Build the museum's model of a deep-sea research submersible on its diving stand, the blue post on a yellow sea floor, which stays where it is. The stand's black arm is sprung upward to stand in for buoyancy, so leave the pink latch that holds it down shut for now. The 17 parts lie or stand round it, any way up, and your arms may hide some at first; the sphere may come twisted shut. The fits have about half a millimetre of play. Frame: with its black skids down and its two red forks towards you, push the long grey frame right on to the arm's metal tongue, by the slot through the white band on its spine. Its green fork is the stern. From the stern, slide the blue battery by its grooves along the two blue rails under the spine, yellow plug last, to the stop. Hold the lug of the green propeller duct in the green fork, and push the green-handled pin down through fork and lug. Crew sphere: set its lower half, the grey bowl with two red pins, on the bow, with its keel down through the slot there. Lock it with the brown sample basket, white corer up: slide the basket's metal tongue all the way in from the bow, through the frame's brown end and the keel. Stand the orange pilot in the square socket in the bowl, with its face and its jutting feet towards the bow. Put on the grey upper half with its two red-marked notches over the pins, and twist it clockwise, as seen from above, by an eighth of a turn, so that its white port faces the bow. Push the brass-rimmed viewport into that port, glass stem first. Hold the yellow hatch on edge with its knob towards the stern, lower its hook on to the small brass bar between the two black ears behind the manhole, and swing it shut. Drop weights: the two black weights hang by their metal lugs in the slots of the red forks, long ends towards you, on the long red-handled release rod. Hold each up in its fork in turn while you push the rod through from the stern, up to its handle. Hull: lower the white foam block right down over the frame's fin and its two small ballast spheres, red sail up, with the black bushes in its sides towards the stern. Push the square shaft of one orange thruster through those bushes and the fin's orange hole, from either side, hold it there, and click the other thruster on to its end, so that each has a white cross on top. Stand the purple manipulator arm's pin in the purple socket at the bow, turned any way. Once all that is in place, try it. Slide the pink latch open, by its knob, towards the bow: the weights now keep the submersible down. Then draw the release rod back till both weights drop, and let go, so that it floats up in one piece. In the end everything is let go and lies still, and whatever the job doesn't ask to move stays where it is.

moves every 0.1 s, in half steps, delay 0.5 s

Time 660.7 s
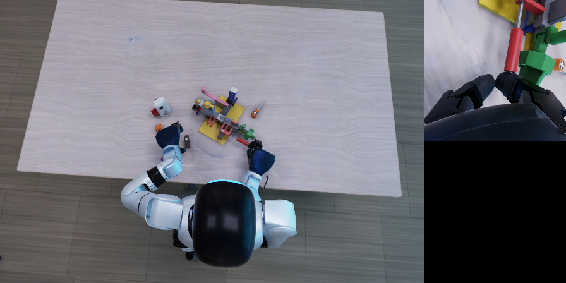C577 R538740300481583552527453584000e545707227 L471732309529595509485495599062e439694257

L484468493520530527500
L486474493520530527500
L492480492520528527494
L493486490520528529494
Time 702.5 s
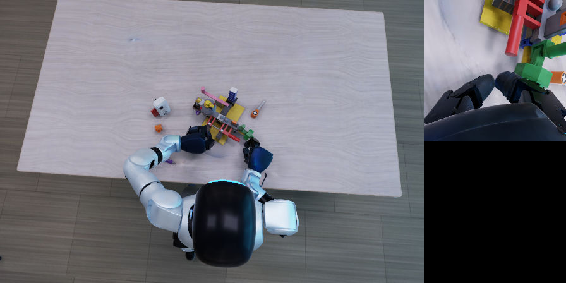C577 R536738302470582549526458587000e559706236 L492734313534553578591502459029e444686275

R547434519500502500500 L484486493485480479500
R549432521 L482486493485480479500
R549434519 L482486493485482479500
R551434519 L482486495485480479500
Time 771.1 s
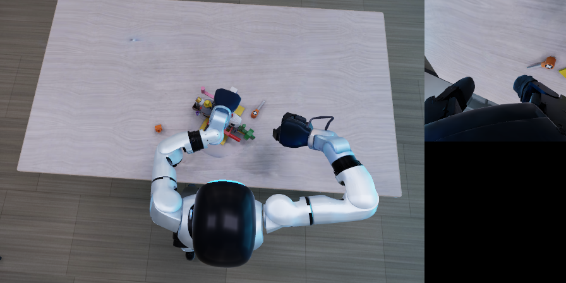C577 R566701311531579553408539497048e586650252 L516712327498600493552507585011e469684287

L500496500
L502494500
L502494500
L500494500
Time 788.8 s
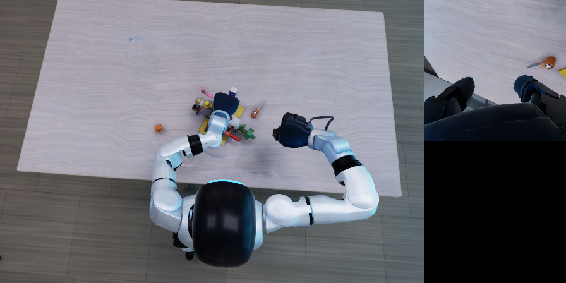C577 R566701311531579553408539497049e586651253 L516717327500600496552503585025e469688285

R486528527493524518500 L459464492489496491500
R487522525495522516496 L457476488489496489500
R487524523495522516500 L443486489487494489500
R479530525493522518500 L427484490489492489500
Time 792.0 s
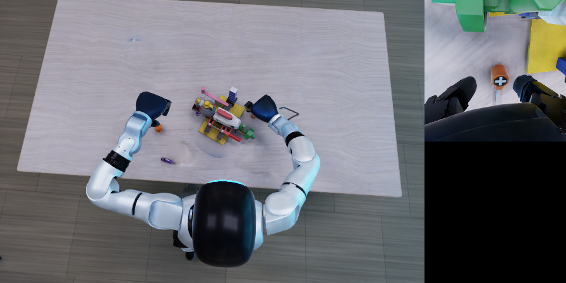C577 R544737335499599515418491556045e566680280 L459699319498600497554503584026e428670259

R500496504
R498496504
R498496502
R498496502
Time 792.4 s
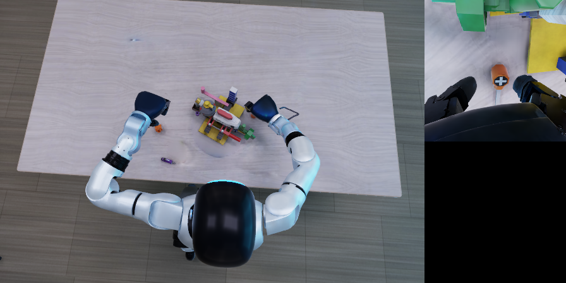C577 R544737335499599515418491556045e566680280 L458699320499600497553503585026e428670259

R500496502
R502494504
R500494502
R500494502
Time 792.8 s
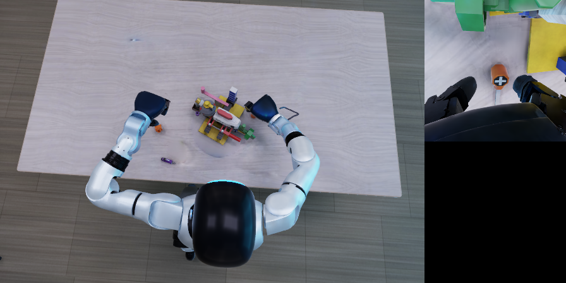C577 R544737335499599515418490556045e566680280 L458699320499600497553503585026e428669259

R500494502
R504494504
R504496504
R504496504
R502496504
R502496504
R502496504
R500496502
R498496502
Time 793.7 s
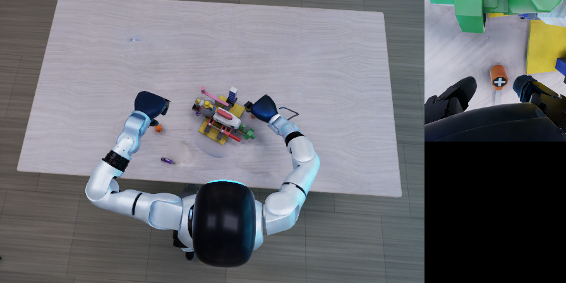C577 R544737335499599515418490556045e566680280 L458699320499600497553503585026e428669259

R498496502
R500504506
R498512508
R503512510
R509510510
R506510506
R504512504500496498500
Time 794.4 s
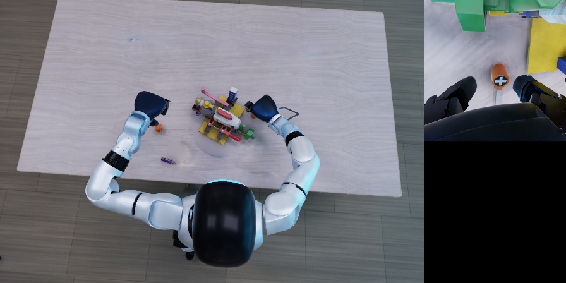C577 R544737335499599515418490556045e565681280 L458699320499600497553503585026e428669259

R506512504
R506512502
R516506503
R512502503
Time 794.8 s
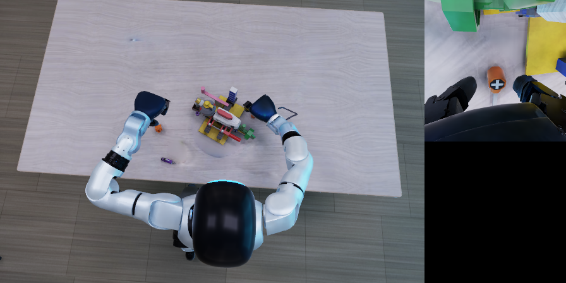C577 R543740336497599515418489557045e561683281 L458699320499600497553503585026e428669259

R508500504
R504500502
R502498504
R502498504
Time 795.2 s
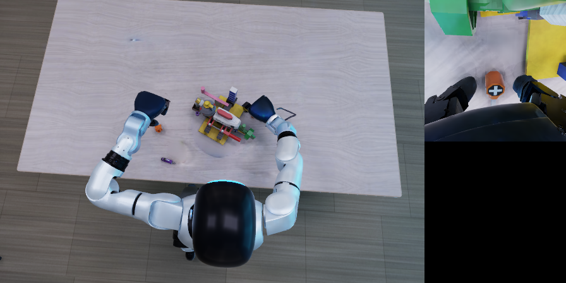C577 R543742336497599515418489556045e556686281 L458699320499600497553503585026e428669259

R504498504
R502498504
hold
hold
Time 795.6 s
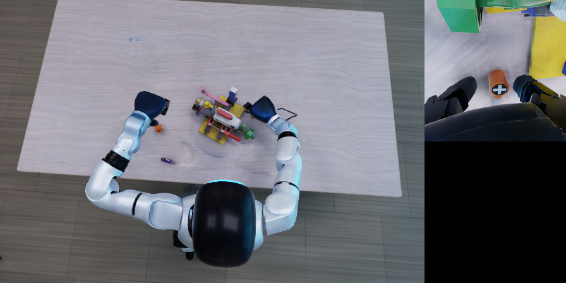C577 R543742336498599515418490556045e555687281 L458699320499600497553503585026e428669259

hold
R498498504
R498498504
hold
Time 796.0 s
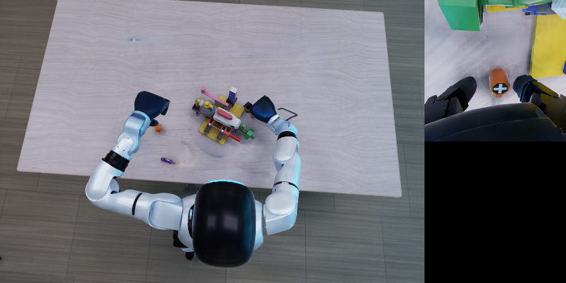C577 R544742336498599515418490556045e554687282 L458699320499600497553503585026e428669259

hold
hold
hold
hold
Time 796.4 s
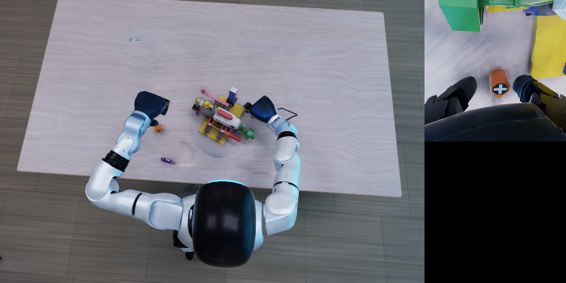C577 R544742336498599515417490556045e554687282 L458699320499600497553503585026e428669259

R500500502498500500460
R500500500498500500460
R502502500498500500468
R502502500500500500481
R502502500500500500481
R502502500500500500481
R502486504498498502490
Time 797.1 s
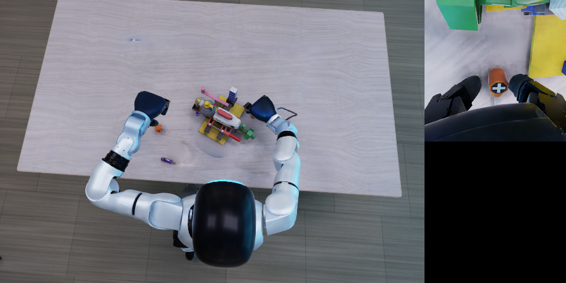C577 R543742336499599515417490555022e554687282 L458699320499600497553503585026e428669259

R502484500500500500490
R500470498e572456494
R501444484500502498490e605432480
R495414474498500498490
R471402456492488494490
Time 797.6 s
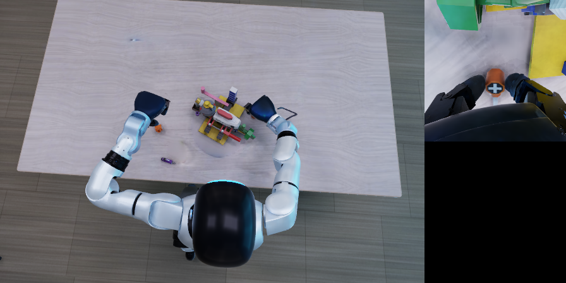C577 R544742337499599515417490555022e557685281 L458699320499600497553503585026e428669259

R479400445485482487490
R480400433483478483490
R478406425483476481490
R475412417485474479490
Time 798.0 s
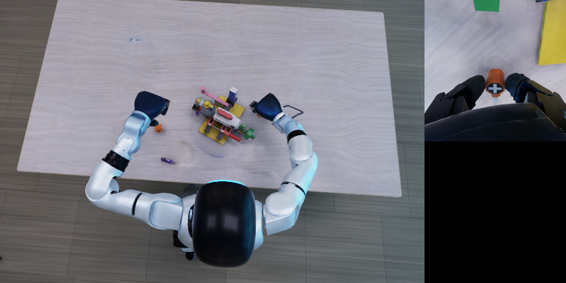C577 R548733335503599514417495556022e568676279 L458699320499600497553503585026e428669259

R465416414489470479490
R459430418495472480490
R454444425501474484490
R456458436503480486490
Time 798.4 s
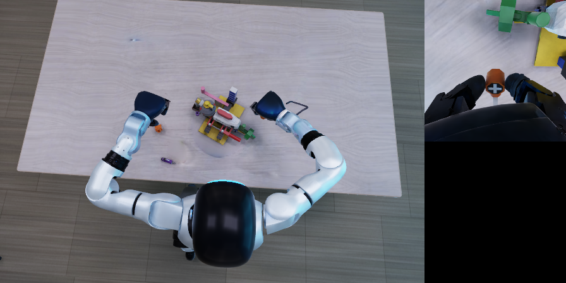C577 R547716325514599506413509548022e578662273 L458699320499600497553503585026e428669259

R451470441510484491490
R443480441516488495490
R441486445520490499490
R439502453520498505490
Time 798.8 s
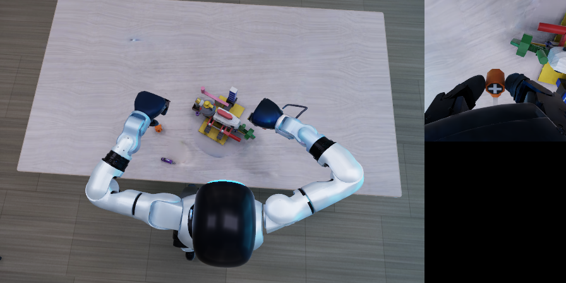C577 R543703311527596504409524533022e582653267 L458699320499600497553503585026e428669259

R434518460521504509490
R436524468519508513490
R441528481519512517490
R444532495521516519490
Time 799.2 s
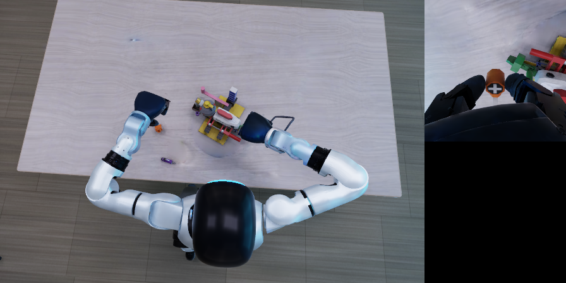C577 R535700301531595511408527528022e582654266 L458699320499600497553503585026e428669259

R444530503521514519490
R450540505515516519490
R456542507511516517490e462584494
R458540504509514518490e465574486
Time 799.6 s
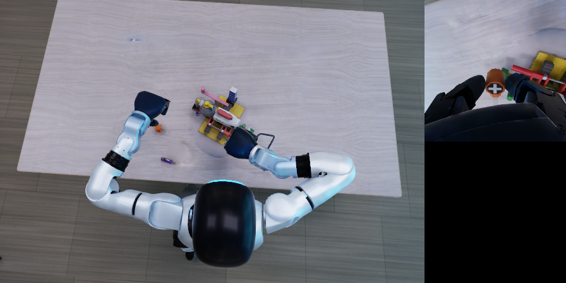C577 R524707293528595515408522531022e578664273 L458699320499600497553503585026e428669259

R472520508509510514490
R479510511509508514490
R480512507507506512490
R478516505505506512490
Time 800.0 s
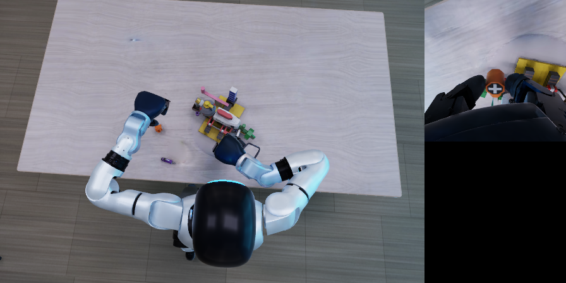C577 R514716293521596520409512539022e570679277 L458699320499600497553503585026e428669259

R480510505505504512490
R484508503503504510490
R488502505501502510490
R494500508500502508490
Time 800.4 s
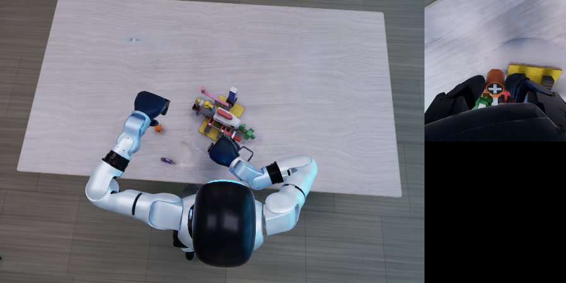C577 R511722294519596522411507544022e566687276 L458699320499600497553503585026e428669259

R497496510500502506490
R499496512
R496494508500500506490
R496490504500500506490
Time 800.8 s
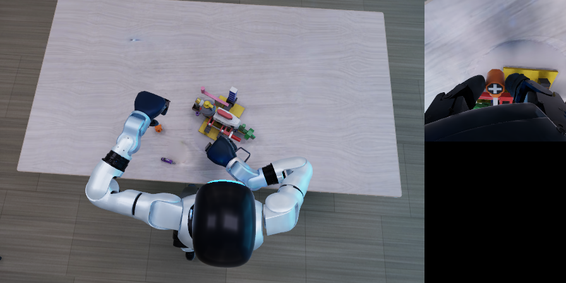C577 R509725295517596523411504546022e564690275 L458699320499600497553503585026e428669259

R494490500500500506490
R494488500502500506490
R494488500502500506490
R494488500502500506490
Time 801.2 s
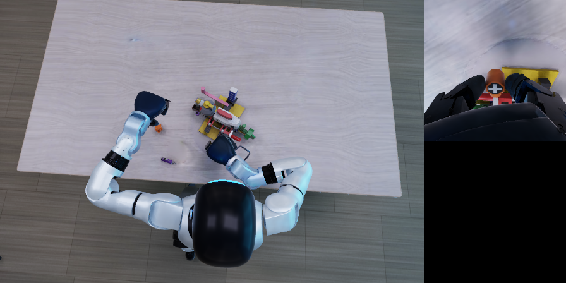C577 R509726297516596523412504547022e564690275 L458699320499600497553503585026e428669259

R494488500502500508490
R494488500502500508490
R492490498500500506490
R494492496
R494494496
R494492496
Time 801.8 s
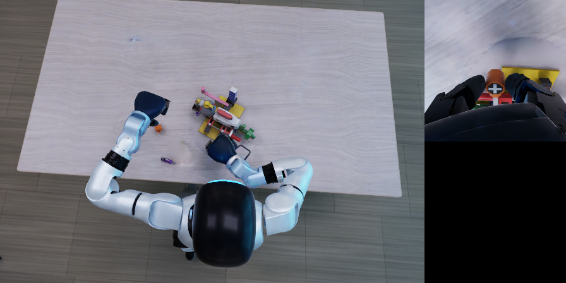C577 R509726297516596523412504547022e564689275 L458699320499600497553503585026e428669259

R494492496
R494492496
R494494496
R494494498
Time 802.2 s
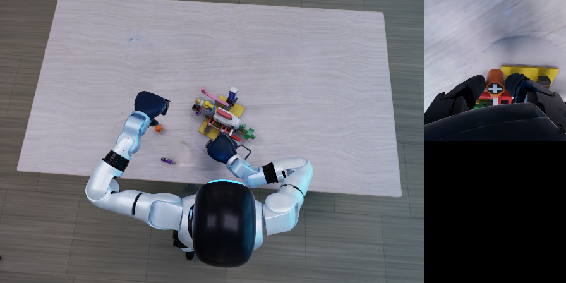C577 R509725297516596523412504547022e564689275 L458699320499600497553503585026e428669259

R494494498
R496496496
R496496496
R496496496
R496496496
R496496496
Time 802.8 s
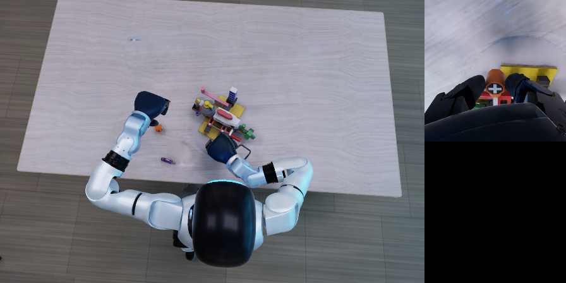C577 R509725297515596523412503547022e564689275 L458699320499600497553503585026e428669259

R496496498
R496496498
R496496498
R494492498502498504490
R490490501502498506490
R490490503
R490490505502500504490
R492494502
R496496500
R496496500
R498496500
R496496500
R496496500
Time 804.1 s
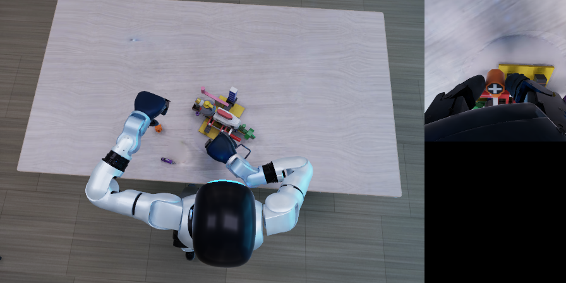C577 R508724298515596523412502547022e564689275 L458699320499600497553503585026e428669259

R496496500
R498494500
R498494500
R496494500
R496494500
R496494500
R496494500
R496494500
R496494500
R498496500
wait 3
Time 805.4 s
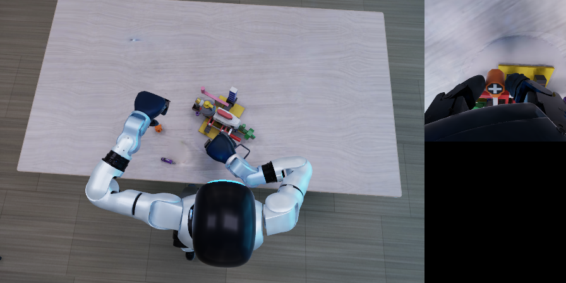C577 R508724298514596523412502547022e564689275 L458699320499600497553503585026e428669259

hold
R502502502
R504502504500500498490
R504502506
R504504504
R504504504
R504504506
R506502506
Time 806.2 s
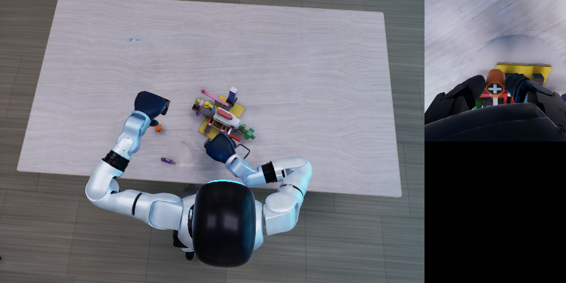C577 R508723298513596524412500547022e564689275 L458699320499600497553503585026e428669259

R506502506
R504502506
R502502504
R502502504
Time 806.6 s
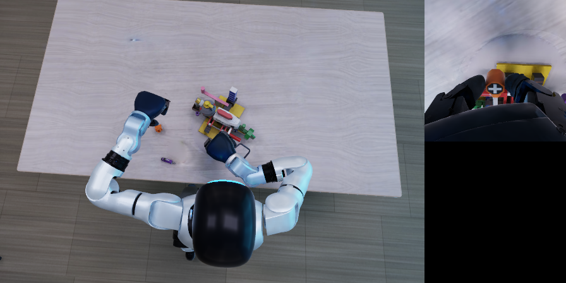C577 R508724298513596524412501547022e564689275 L458699320499600497553503585026e428669259

R504502506
R506502508
R509502510
R509502512
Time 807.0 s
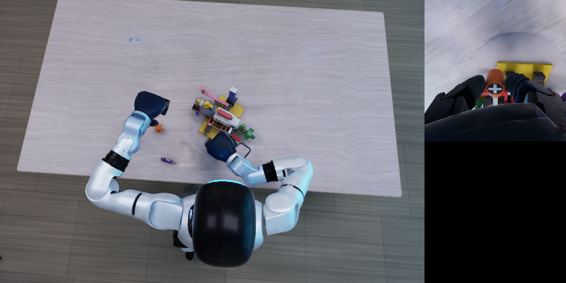C577 R508724299514596524412501547022e564689275 L458699320499600497553503585026e428669259

R509502514
R507502514
R507500514
R509500514
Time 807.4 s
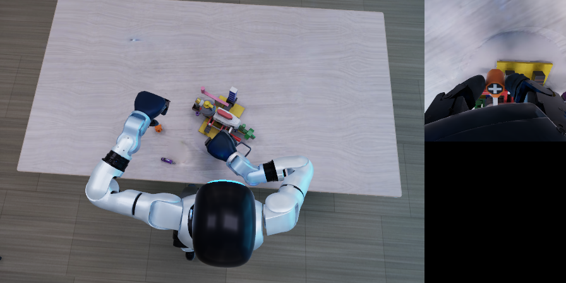C577 R509724300513596524412501547022e565688275 L458699320499600497553503585026e428669259

R509500514
R509500516
R509500516
R509500516
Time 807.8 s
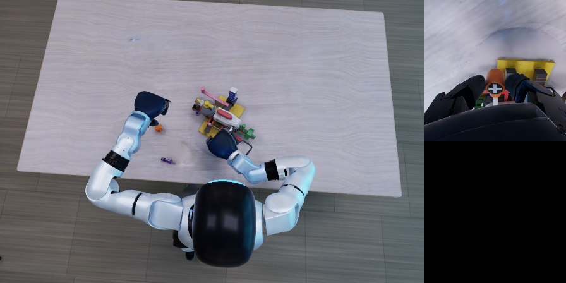C577 R510724301514596523412501547022e566687276 L458699320499600497553503585026e428669259

R509500514
R509500514
R509500514
R509500516
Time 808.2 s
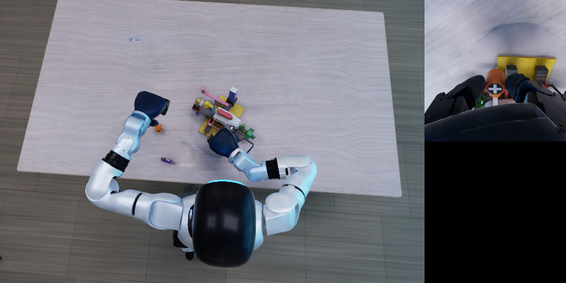C577 R511724303514596523412501547022e566686276 L458699320499600497553503585026e428669259

R509500516
R509500516
R509500516
R509500516
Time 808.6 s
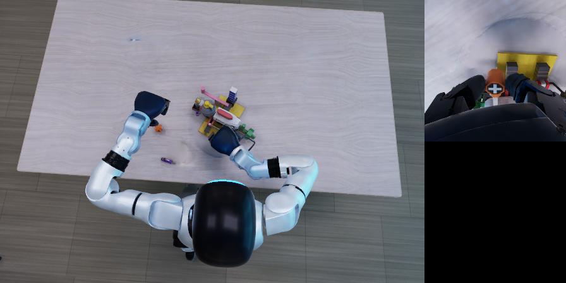C577 R512724304514596523411501546022e567686276 L458699320499600497553503585026e428669259

R511498515502504498490
R511498515
R511498515
R511498517
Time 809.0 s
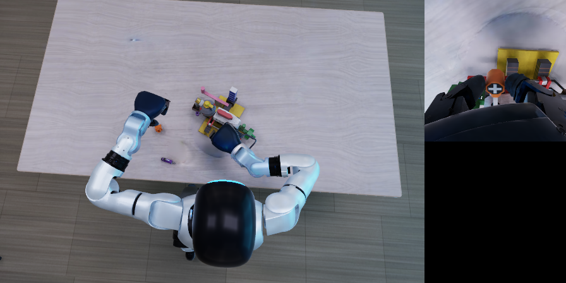C577 R512724306514596523411501546022e568685276 L458699320499600497553503585026e428669259

R513498517
R513498517
R513498517
R513500519
